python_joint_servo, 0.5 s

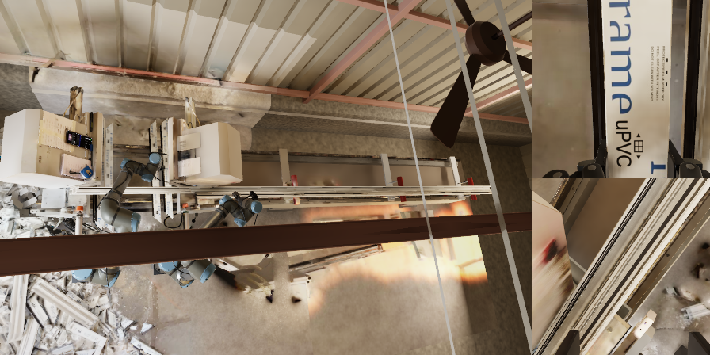R joints -135 -99 -82 -82 110 11, 384 -701 456, 32 12 -94, -77 -54 -34, 87. L joints -112 -142 -62 -65 86 -24, 682 -190 114, 0 -8 -100, 4 -100 8, 46. Camera -2 -2 2652, 22 -39 -90, -9 -92 38
right.servo_j([-2.357, -1.726, -1.426, -1.434, 1.912, 0.197])
right.gripper.move(0.087)
left.servo_j([-1.956, -2.479, -1.086, -1.142, 1.501, -0.422])
left.gripper.move(0.046)

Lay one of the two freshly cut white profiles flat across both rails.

left.servo_j([-1.958, -2.483, -1.091, -1.134, 1.499, -0.424])
left.gripper.move(0.005)
